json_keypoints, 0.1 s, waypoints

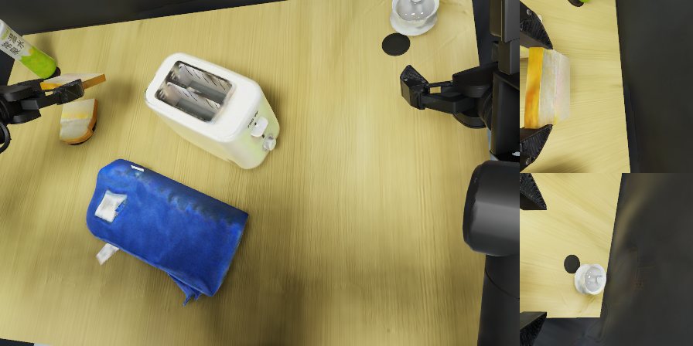R 476 -331 214, 77 21 -60, 25 -97 -2, 108. L 500 362 188, 70 0 -71, -6 -100 -6, 86. Camera 147 -209 712, 29 26 -92, 8 -96 -25
{"right": {"points": [383.6, -356.9, 285.6, 459.9, -269.3, 214.9, 492.4, -393.0, 212.5]}, "left": {"points": [415.3, 362.0, 272.8, 496.6, 309.3, 184.4, 503.0, 414.8, 190.7]}}

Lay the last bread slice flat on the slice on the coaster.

{"left": {"points": [406.7, 380.7, 250.5, 491.6, 331.5, 164.7, 494.8, 433.0, 170.0]}}
